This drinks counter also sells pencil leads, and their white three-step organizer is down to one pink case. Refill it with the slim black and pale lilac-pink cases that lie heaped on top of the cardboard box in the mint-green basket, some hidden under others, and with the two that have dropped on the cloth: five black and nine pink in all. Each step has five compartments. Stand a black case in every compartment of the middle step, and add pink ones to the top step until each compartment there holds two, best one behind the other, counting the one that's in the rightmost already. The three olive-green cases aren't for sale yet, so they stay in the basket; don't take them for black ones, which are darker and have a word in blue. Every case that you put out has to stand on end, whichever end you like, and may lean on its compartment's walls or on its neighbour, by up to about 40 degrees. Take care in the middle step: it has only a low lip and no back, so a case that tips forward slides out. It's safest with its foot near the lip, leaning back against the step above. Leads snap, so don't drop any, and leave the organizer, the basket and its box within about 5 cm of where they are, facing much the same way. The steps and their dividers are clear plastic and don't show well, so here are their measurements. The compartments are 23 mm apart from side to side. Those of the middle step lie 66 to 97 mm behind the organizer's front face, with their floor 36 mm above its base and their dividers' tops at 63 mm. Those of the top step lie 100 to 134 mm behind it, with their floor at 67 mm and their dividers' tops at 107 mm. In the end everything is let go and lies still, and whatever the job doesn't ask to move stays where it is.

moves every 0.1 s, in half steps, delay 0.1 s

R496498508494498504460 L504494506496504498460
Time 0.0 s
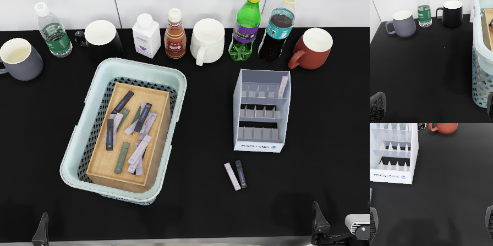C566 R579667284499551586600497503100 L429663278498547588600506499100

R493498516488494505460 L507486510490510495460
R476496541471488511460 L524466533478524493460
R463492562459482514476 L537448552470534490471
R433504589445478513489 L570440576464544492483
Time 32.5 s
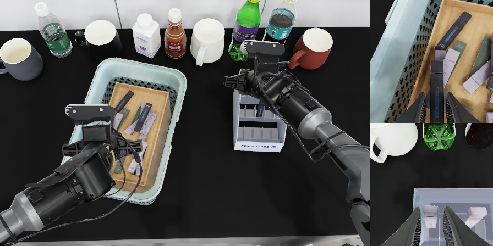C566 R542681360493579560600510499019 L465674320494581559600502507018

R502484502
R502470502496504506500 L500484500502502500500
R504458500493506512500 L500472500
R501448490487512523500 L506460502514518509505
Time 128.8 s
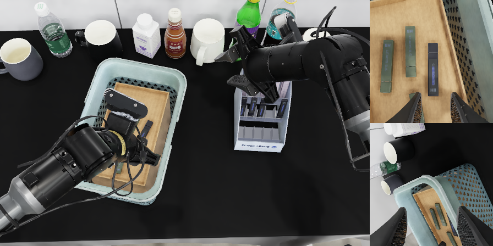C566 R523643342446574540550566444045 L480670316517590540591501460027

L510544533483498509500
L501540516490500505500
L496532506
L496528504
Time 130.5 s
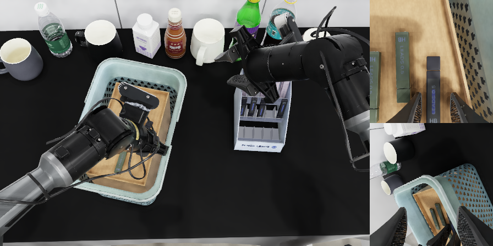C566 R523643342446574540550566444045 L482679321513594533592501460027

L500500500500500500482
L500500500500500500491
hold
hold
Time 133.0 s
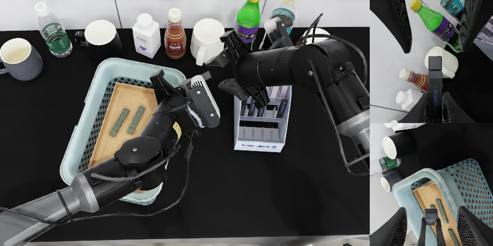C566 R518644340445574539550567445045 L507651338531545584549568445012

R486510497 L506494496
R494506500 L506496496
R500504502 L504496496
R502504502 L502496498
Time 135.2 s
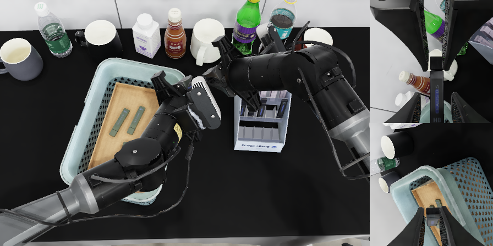C566 R516646340447575540551566445012 L508650337533544584550567445029

R569510514516482457500 L462498468481492479500
R607540520523476441500 L438494457472486468500
R629560521528472433500 L420490452464484462500
R639584517530470429500 L405482447460480456500
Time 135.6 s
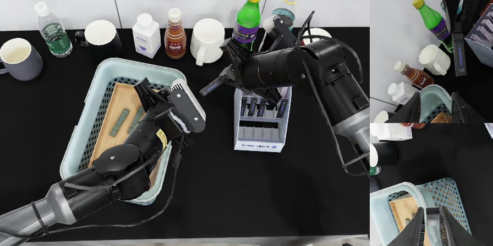C566 R527650342461582541571556457012 L501648331535547581560555442029

R635592517532470430500 L397478447456480456500
R621594520534470430500 L401478449458482460500
R609594524536468430500 L406482451460484464500
R577574522533470438500 L426490456468488470500
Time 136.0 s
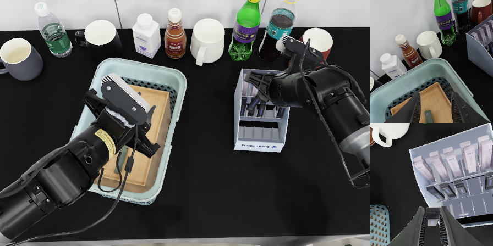C566 R549667343487586549594527478012 L485642323540554574578523441029

R549552523529474445500 L440496463471492476500
R523530521522484467500 L461500474479496485500
R509520518515492485500 L475504481484498491500
R501514512506496496500 L489506487490500495500
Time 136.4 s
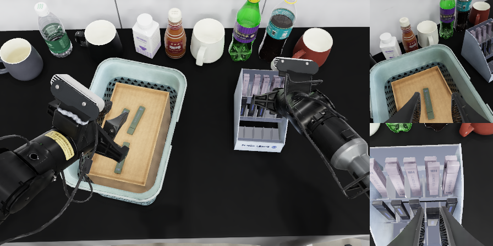C566 R558677346503580559600501492012 L475639318544558569583503444029

R498510506 L494506494
R500504502 L496508498
L498508498
L498508498
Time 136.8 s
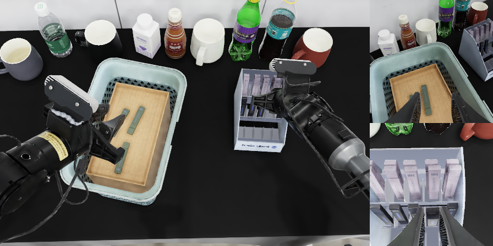C566 R558678347503580561600501493012 L474639317545558568583501444029

L498508498
L500506498
L500504498
hold
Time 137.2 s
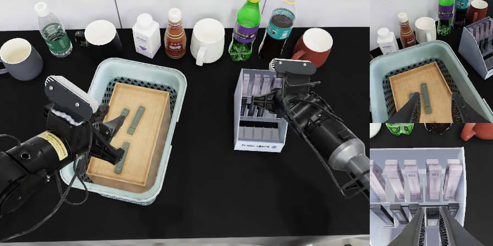C566 R557678347503579561600501494012 L474639317545559567583501444029

hold
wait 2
R502512502502502498500
R502524502
R502536502
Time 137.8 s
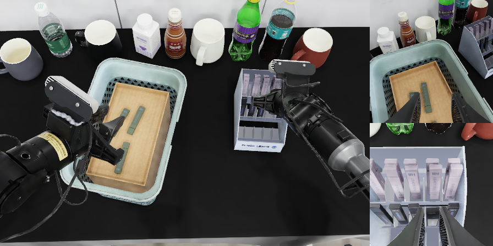C566 R558679347503579561600500494012 L474640317545559567583501444029

R500542502
R500542502
R498540502
R498524502
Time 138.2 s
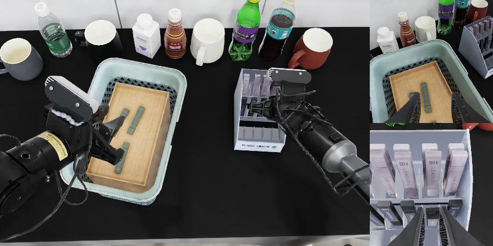C566 R558685347504579561600500493012 L474640317545559567583501444029

R498510502
hold
hold
hold
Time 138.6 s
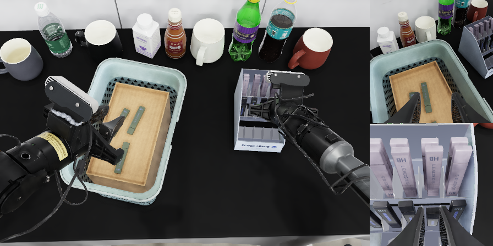C566 R558688347504579562600500493012 L474640317545559567583501444029

hold
R502502500498500498514
R500500500498500498507
hold
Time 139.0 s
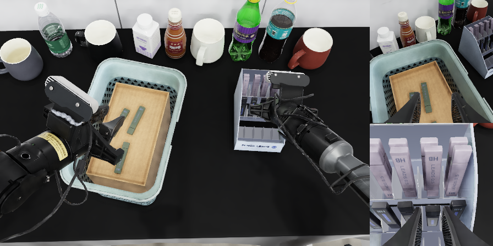C566 R558688347504579562600500493020 L474640317545559567583501444029

R500494500
R502480502
R500468506
R499436488508492500500
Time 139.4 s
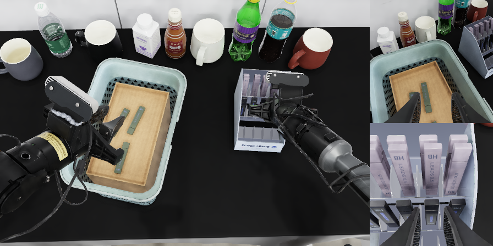C566 R558688347505579561600499493020 L474640317545559567583501444029

R496410466516486503500
R492392429522480503500
R489392401522478503500
R491410399520480501500
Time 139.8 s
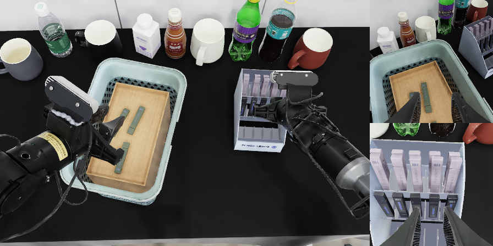C566 R557675341499574568600500501020 L474640317545559567583501444029

R495424408516482501500
R497446436512488501511
R500460456508492500510
R503478478506496500505
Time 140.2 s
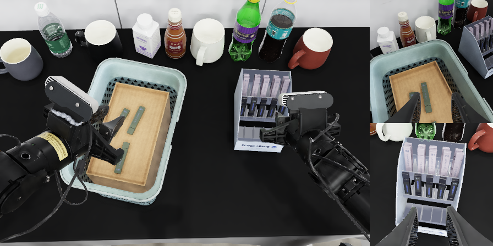C566 R555663327492568573599501511027 L474640317545559567583501444029

R505488488
R504492496
R504492496
R504492498
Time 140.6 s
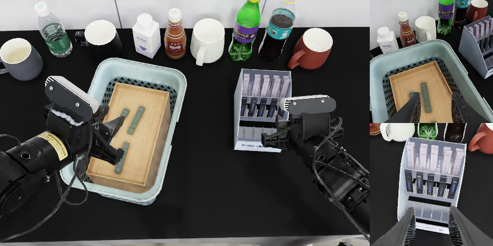C566 R555662326491567574599500512029 L474640317545559567583501444029

R502492498
R502494498
R502496498
hold
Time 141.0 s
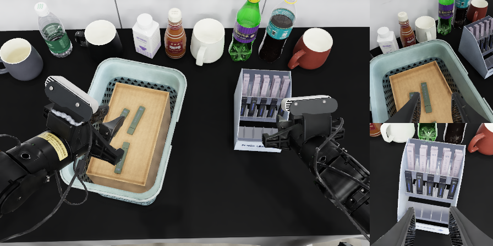C566 R555661325491566574599500512029 L474640317545559567583501444029

hold
hold
hold
hold
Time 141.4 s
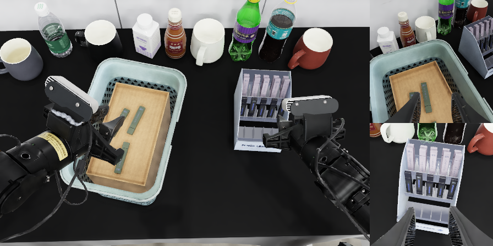C566 R556661325491566574599500512029 L474640317545559567583501444029

hold
hold
hold
hold
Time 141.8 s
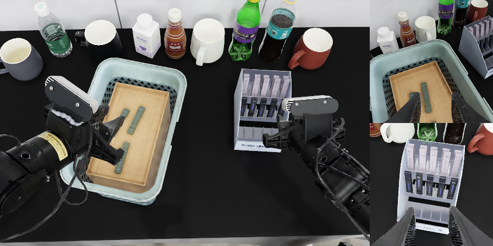C566 R555661325491566574599500512029 L474640317545559567583501444029

hold
hold
hold
hold
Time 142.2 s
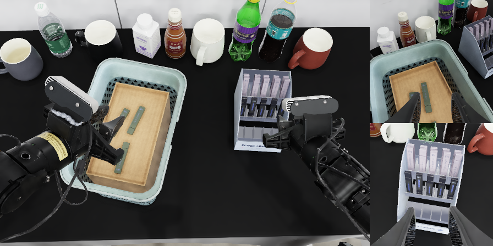C566 R555661325491566574599500512029 L474640317545559567583501444029

done
